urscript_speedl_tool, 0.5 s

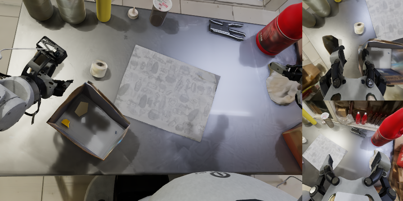R 544 588 322, -24 58 78, 96 3 28, 120. L -135 708 260, 36 75 55, 83 1 -56, 48. Camera 867, 19 94 27, 98 -19 0

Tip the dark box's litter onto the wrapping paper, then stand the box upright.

speedl(in_tool([0.000, 0.000, 0.000, 0.00, 0.00, 0.00]), a=5) # right
rq_move(0) # right
speedl(in_tool([-0.011, 0.055, -0.014, 0.01, 0.19, 0.09]), a=5) # left
rq_move(158) # left
